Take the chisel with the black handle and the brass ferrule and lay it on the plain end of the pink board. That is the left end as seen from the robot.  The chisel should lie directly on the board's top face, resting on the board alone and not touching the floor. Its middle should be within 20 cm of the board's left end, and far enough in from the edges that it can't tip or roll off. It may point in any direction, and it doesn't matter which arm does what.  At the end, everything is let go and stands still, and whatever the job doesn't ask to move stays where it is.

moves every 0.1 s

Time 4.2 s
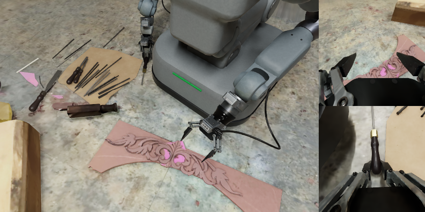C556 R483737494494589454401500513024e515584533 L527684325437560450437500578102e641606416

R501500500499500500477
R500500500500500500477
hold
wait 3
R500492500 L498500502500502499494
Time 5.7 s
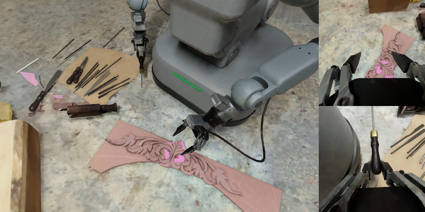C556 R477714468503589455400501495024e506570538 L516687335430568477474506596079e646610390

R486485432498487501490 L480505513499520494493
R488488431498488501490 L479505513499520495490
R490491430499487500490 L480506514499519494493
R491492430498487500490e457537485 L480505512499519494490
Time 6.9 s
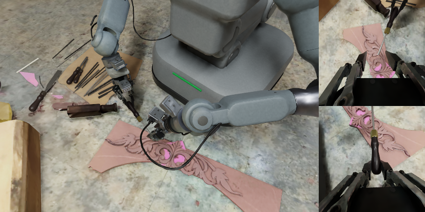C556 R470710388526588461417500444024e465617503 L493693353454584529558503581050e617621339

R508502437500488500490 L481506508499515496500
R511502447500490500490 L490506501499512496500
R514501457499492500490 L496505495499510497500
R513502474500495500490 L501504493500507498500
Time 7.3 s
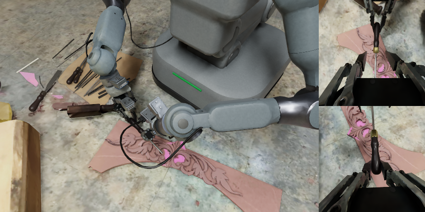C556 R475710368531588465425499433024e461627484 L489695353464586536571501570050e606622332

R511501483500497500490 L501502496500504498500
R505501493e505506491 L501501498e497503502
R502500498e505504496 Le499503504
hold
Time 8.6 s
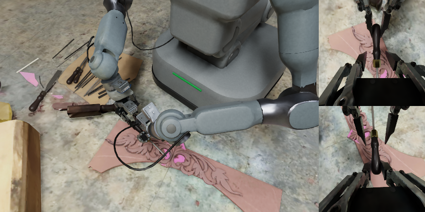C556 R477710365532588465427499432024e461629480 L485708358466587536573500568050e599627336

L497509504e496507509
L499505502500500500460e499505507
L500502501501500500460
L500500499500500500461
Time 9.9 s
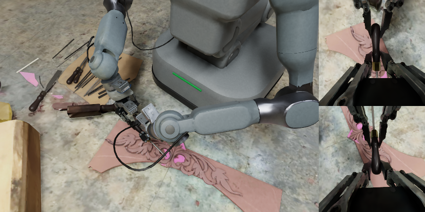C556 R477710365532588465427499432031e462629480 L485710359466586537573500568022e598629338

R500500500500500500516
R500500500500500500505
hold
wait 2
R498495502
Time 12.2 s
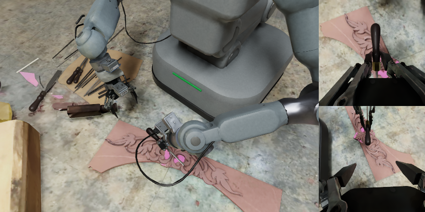C556 R470692373532588466427500432101e457622488 L505711349466586538574500567022e615620336

L561501472499501500490
L561502473
L561503473
L562504473500501499490
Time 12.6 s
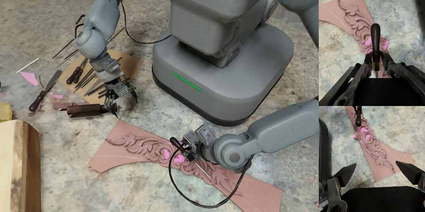C556 R470692373532588466427500432101e457622488 L529711338466586538575501566022e631605334

L563505471
L563505471e524469501
L564507471500501499490e520471501
L563508472
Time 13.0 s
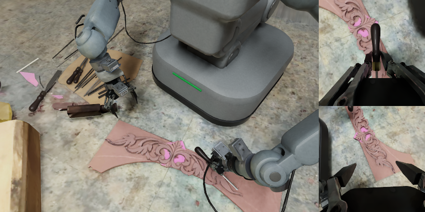C556 R470692373532588466427500432101e457622488 L554713327467586539577501564022e640593333

L564509469
L565510470499500498490
L564513471
L562515471500500499490
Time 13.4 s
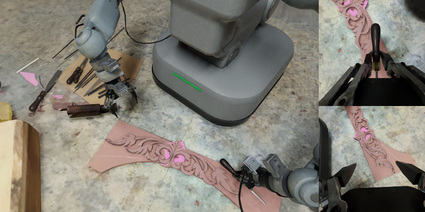C556 R470692373532588466427500432101e457622488 L578716316468586539578501562022e643586332

L552518475
L543521479
L524518490
L514516494
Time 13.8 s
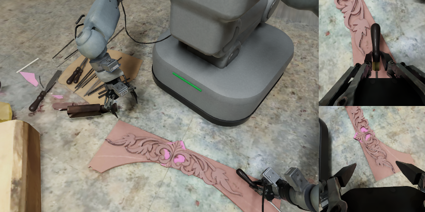C556 R470692373532588466427500432101e457622488 L592724309468586539578500563022e642590333

L504508497
L501503499
hold
hold
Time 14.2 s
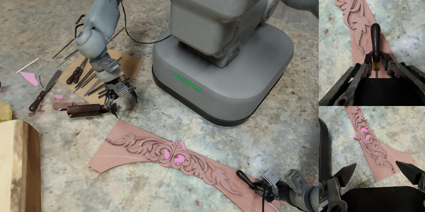C556 R470692373532588466427500432101e457622488 L593725309468586539578500563022e641592333

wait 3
L500508501
L500515501
L500518501
L501517499
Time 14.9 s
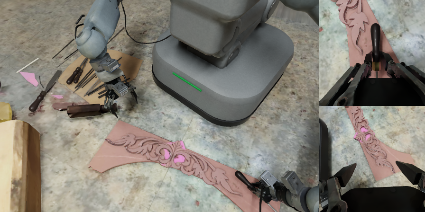C556 R470692373532588466427500432101e457622488 L593731309468586539578500563022e639597334

L501513498
L500509498
L500504498
hold
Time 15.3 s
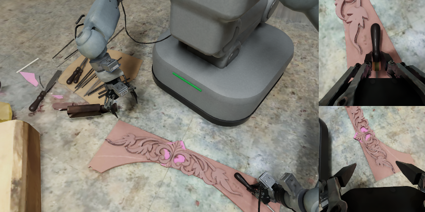C556 R470692373532588466427500432101e457622488 L593734309468586539578500563022e637600335

hold
hold
L499500500500500500520
L500500500500501500520
L500500500500501500517
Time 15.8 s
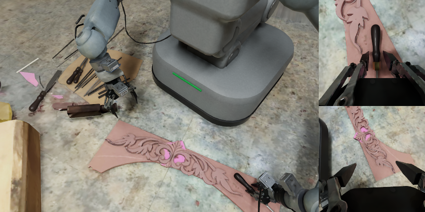C556 R470692373532588466427500432101e457622488 L593733309468586539578500563039e637600335

L500501500500500500505
hold
hold
hold
L502493497
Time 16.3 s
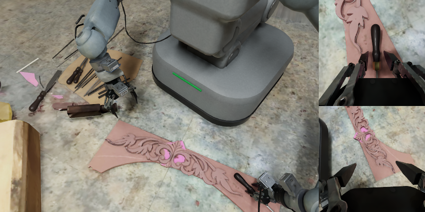C556 R470692373532588466427500432101e457622488 L593733309468586539578500563041e637599334

L505486494
L513469486499500500534
L517457481500500500534
L518456479500501499540
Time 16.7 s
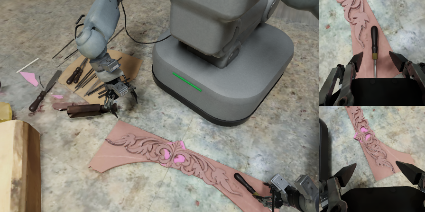C556 R470692373532588466427500432101e457622488 L598721303468586539577500563074e641590332

L514460482499501500532
L510472489500501500522
L507482493500500499509
L501492498
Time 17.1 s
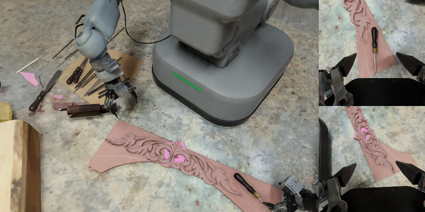C556 R470692373532588466427500432101e457622488 L601710298468586539578500563101e643581330

L502497498
hold
hold
hold
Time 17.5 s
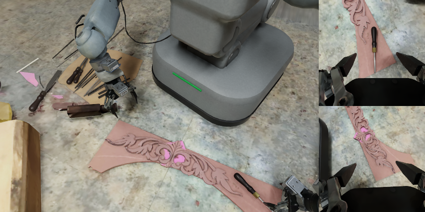C556 R470692373532588466427500432101e457622488 L602710298469587539578500563101e643581329

hold
hold
hold
hold
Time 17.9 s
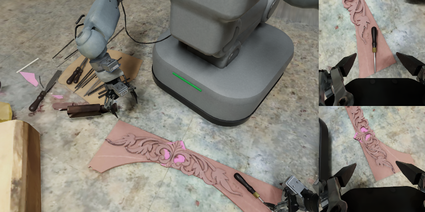C556 R470692373532588466427500432101e457622488 L602710298469587539578500563101e643581329

hold
hold
hold
hold
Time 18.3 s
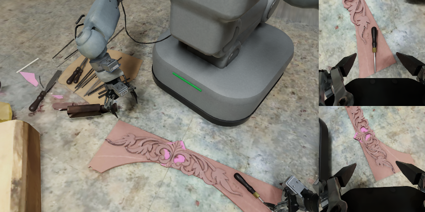C556 R470692373532588466427500432101e457622488 L602710298469587539578500563101e643581329

done
